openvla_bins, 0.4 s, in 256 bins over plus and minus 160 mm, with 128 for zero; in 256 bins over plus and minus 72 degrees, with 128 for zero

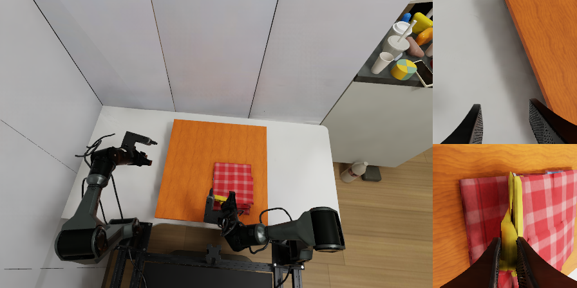R 36 239 932, -9 -16 98, 18 -97 -14, 12. L -306 46 960, 15 2 99, 94 31 -15, 40. Camera 1090, 2 -47 -88

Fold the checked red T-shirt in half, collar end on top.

128 128 129 128 128 128 103 128 128 128 128 128 128 103
